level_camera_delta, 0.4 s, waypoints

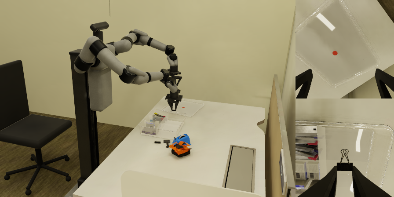R 172 739 1827, 2 99 13, 96 2 -29, 22. L 191 654 2123, 0 100 0, -42 0 91, 89. Camera 850, 0 34 94, 100 0 0

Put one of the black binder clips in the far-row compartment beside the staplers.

R510541513500505498494 L500500500
